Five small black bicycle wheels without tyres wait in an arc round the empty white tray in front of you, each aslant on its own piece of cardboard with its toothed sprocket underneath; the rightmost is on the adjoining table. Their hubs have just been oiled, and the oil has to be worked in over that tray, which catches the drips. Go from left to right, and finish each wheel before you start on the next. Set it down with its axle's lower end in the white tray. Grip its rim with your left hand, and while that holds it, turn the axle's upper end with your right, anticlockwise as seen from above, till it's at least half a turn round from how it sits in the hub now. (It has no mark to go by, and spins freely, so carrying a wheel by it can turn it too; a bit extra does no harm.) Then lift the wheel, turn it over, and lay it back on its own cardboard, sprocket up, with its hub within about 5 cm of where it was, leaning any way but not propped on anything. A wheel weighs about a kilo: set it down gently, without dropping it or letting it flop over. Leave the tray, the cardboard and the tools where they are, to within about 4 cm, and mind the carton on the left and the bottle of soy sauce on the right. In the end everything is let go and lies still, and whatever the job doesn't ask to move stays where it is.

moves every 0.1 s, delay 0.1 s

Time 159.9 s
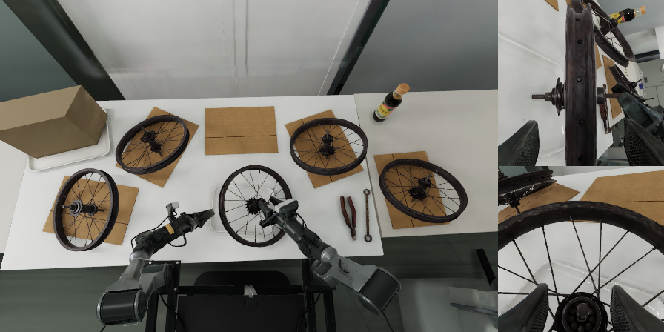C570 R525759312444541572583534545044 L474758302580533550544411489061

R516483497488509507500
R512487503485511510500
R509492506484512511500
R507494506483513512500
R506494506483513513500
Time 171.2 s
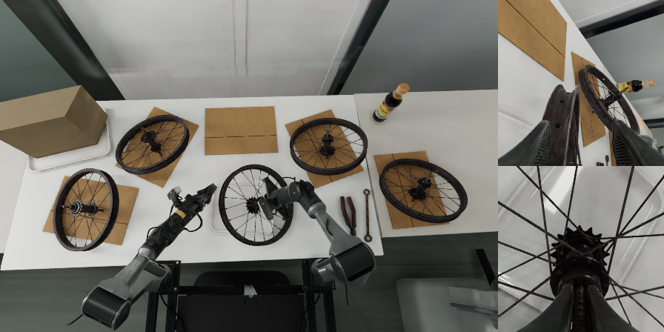C570 R522767311455589506454472584009 L475749322557533575547412503044

R495475506504501504492 L495471527497488500500
R494470507505501504492 L495468529497488501500
R494471507506501504492 L497479520497491501500
R495451508509501504492 L501473521495494500500
R495432510513501503492 L504463525493495499500
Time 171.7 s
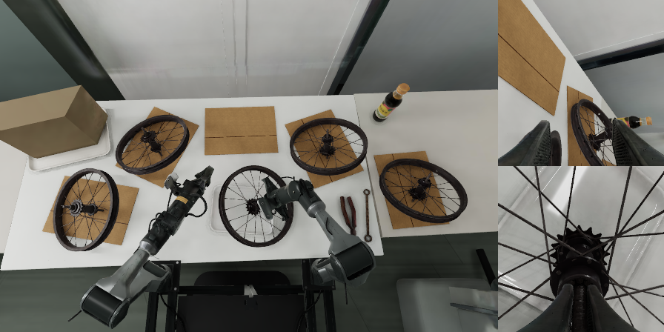C570 R522766310456590503455475586009 L473736334542535584546412514044

R494423515521503503492 L504450529493497499500
R493422517529506504492 L502446530493499498500
R493433519531507505492 L502453526493502497500
R494442521530506507492 L503460523494505496500
R494445524529506508492 L503466520494506495500
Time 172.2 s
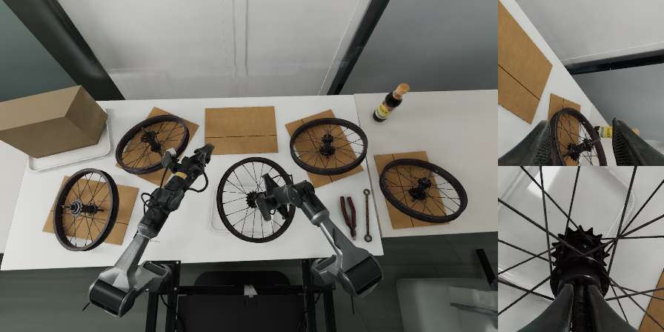C570 R521752312460590518456464583009 L475715346542541581543412522044

R493445527531506510492 L505468522495509493500
R493442529534506511492 L508468524495511491500
R493442528532505511492 L508473520497511491500
R492437531535505513492 L508475520498513489500
R491432534538505515492 L508475522499515487500
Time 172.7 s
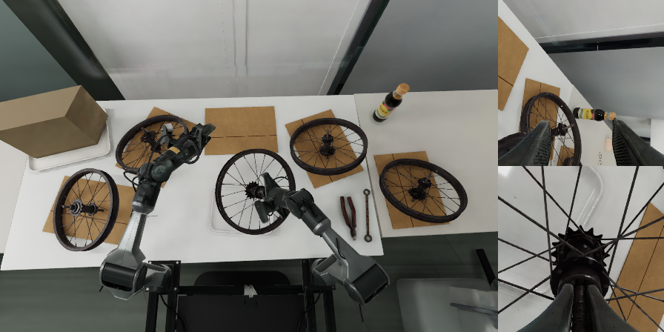C570 R521748315460585535460450577009 L478703355555541573537410522044

R491428539541504516492 L507476524501516485500
R492430533536503515492 L504484515501511490500
R492432526530501514492 L502491506501506494500
R492427527533500515492 L502488509502508493500
R492430524530500514492 L501488508502506494500
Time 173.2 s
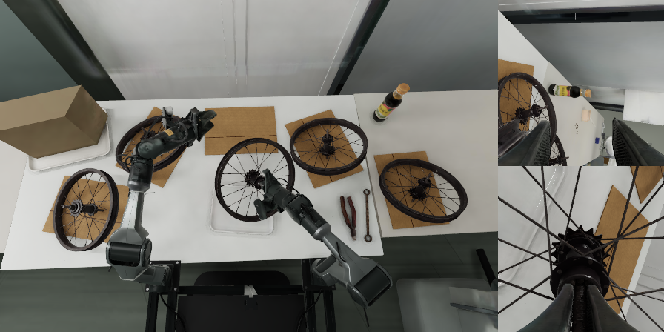C570 R520746323459574553466434567009 L480697363571532562527405517044

R491430521528499514492 L499492505501504495500
R491430517525499513492 L498496501500502497500
R492425526532499515492 L499492506502506493500
R492426525531499515492 L499492506502506494500
R492426522530499514492 L498493504502504495500
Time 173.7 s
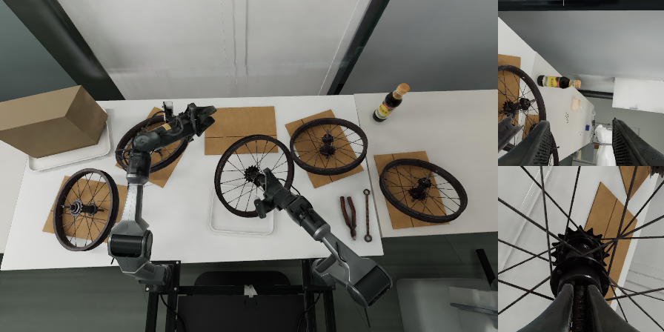C570 R520746326458568559468427561009 L481695366578525557521403514044

R492427518527499513492 L498495501
R492430515524499512492 L498495500
R492425524531499514492 L499491506502505494500
R491424523531498515492 L498492506502505494500
R490429518528497514492 L498494504501504496500
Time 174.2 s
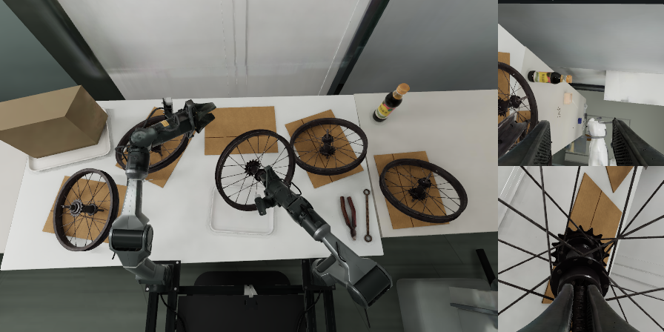C570 R520743330458562566471421555009 L481693368582520554517402511044

R491430522531496515492 L499495504501506495500
R492429529535496516492 L499493506503508492500
R493423536539493517492 L499494505503508492500
R492426527534493515492 L499496503502505494500
R490421525534489516492 L499496501501504496500
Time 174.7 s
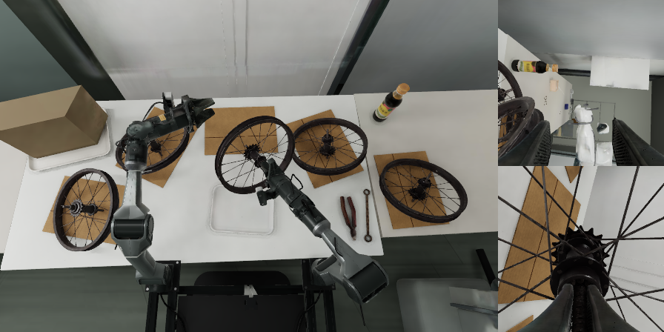C570 R521738340454544577477410537009 L481692371587512548509401508044

R487427513529489513492 L499495500501503497500
R487422515530486513492 L498496499
R487425508526488512492 L498497499
R487427502523490512492 L498498499
R487420505525487513492 L499498499
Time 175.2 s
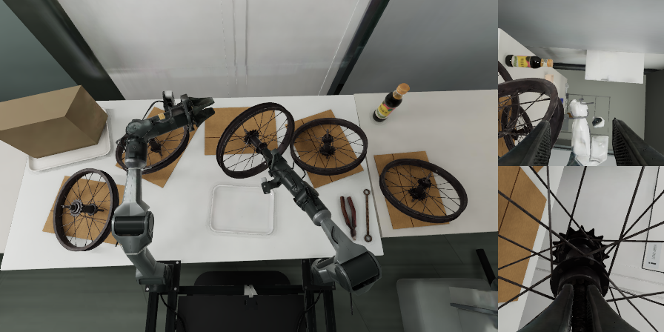C570 R522733350447530580479405522009 L481692371589509545507400507044

R488424503524488512492 L499498500
R488428499522489512492
R489428497521489511492
R490421504523484511492
R491423502522486511492
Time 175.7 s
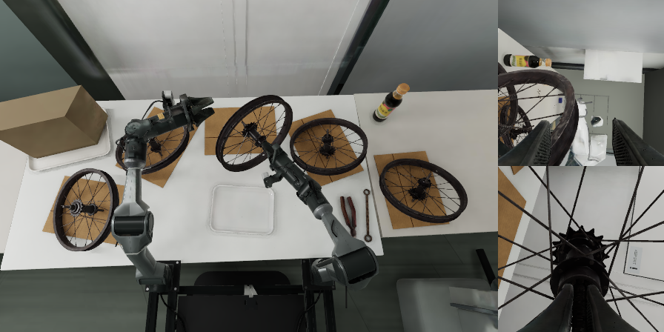C570 R521729355441522578481403513009 L481691371589509545506400506044

R490428495520488510492
R490423496521485510492
R490428494519486509492
R492428495518486509492
R493424494518483508492
